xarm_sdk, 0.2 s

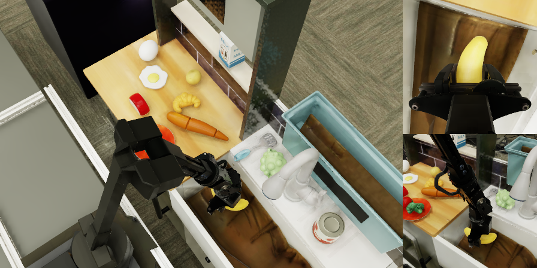R 264 -25 96, 13 2 -99, 96 24 13, 32. Camera 45 -243 993, 27 37 -89, 81 -59 0
arm.set_servo_cartesian([263.8, -25.3, 95.8, 172.3, 0.8, 104.0])
arm.set_gripper_position(570)

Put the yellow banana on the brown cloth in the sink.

arm.set_servo_cartesian([257.6, -24.7, 76.8, 173.4, 0.0, 103.3])
arm.set_gripper_position(451)
